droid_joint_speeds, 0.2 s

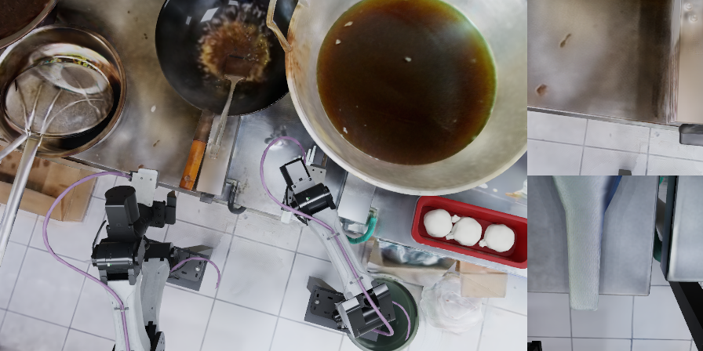R joints 40 97 80 -70 3 39, 250 -60 146, 7 0 -100, 2 -100 1, 57. L joints 18 44 68 -79 6 9, 166 295 282, 58 7 -81, 12 -99 0, 89. Camera 140 18 1384, 12 3 -99, 26 -96 0

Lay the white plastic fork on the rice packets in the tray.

[0.02, 0.10, 0.07, 0.03, -0.01, 0.01, 0.37, 0.00, 0.00, 0.00, 0.00, 0.00, 0.00, 0.00]
